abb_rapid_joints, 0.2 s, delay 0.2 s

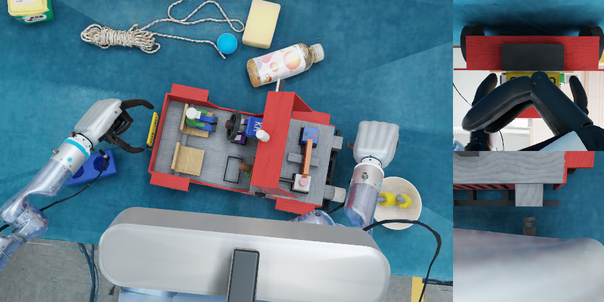R joints 111 -109 -57 -96 27 54 9, 440 -284 67, -2 18 -98, 100 -8 -3, 29, tips -31 98 112, -51 120 134, -53 87 95, -55 85 65, -70 83 53. L joints -9 -97 -58 -74 -16 -13 99, 420 212 93, -8 -94 -34, 100 -9 -1, 87, tips 29 83 135, 43 155 140, 38 76 82, 48 74 63, 62 70 51. Camera 222 6 1112, 17 2 -99, 12 -99 0
T_ROB_R: MoveAbsJ [111.4,-109.3,-56.7,-95.7,27.1,54.3,9.4], vmax, fine, tool0;
T_ROB_R: g_MoveTo 29.0;
T_ROB_R: Set_thumb [-31.4,98.4,111.7];
T_ROB_R: Set_index [-51.4,120.1,133.7];
T_ROB_R: Set_middle [-52.5,86.8,95.1];
T_ROB_R: Set_ring [-55.1,84.7,64.8];
T_ROB_R: Set_little [-70.4,82.6,53.0];
T_ROB_L: MoveAbsJ [-9.4,-96.8,-57.6,-74.1,-16.2,-13.3,99.4], vmax, fine, tool0;
T_ROB_L: g_MoveTo 87.5;
T_ROB_L: Set_thumb [29.0,82.7,134.6];
T_ROB_L: Set_index [43.0,154.9,139.8];
T_ROB_L: Set_middle [38.1,75.7,82.3];
T_ROB_L: Set_ring [48.3,74.5,63.3];
T_ROB_L: Set_little [62.3,70.0,51.0];

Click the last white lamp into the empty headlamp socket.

T_ROB_R: MoveAbsJ [110.4,-110.5,-56.0,-94.3,28.6,55.8,8.6], vmax, fine, tool0;
T_ROB_R: g_MoveTo 0.0;
T_ROB_R: Set_thumb [-31.5,98.3,111.9];
T_ROB_R: Set_index [-51.4,120.0,133.7];
T_ROB_L: g_MoveTo 93.5;
T_ROB_L: Set_thumb [28.9,83.2,134.3];
T_ROB_L: Set_index [43.1,154.1,140.0];
